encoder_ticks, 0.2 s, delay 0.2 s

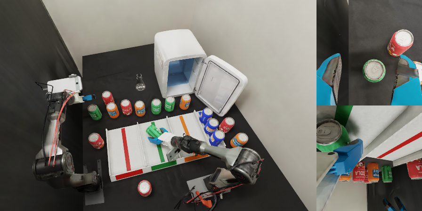R joints 33 83 -36 -5 8 -29, 276 -13 45, 41 49 -77, -69 72 9, 81. L joints 85 83 -78 0 52 138, 430 403 215, 60 14 -79, 19 -98 -3, 74. Camera -131 -11 971, 56 -2 -83, -1 -100 2
2422,2987,1642,1992,2137,1719,81,3018,2991,1165,2049,2636,3624,74

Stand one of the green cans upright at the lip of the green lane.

2416,3002,1647,1981,2116,1729,35,3018,2991,1165,2049,2636,3624,74
